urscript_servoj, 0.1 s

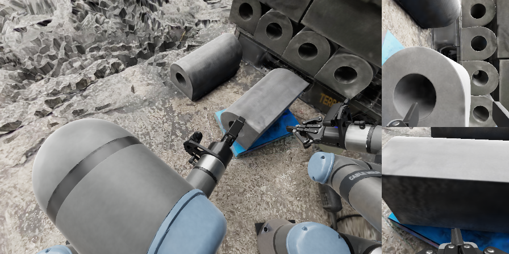R joints -108 -79 -150 -16 130 -54, 346 -380 146, 51 51 -69, 70 -71 0, 1. L joints -134 -124 -135 66 96 -89, 353 -186 177, 77 -61 -22, 14 -17 97, 87. Camera 67 11 755, 45 -7 -89, -8 -100 4
servoj([-1.8923, -1.3810, -2.6239, -0.2735, 2.2681, -0.9507]) # right
rq_move(252) # right
servoj([-2.3398, -2.1617, -2.3551, 1.1517, 1.6699, -1.5534]) # left
rq_move(1) # left

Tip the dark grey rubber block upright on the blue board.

rq_move(251) # right
servoj([-2.3410, -2.1922, -2.2912, 1.1132, 1.6814, -1.5490]) # left
rq_move(20) # left
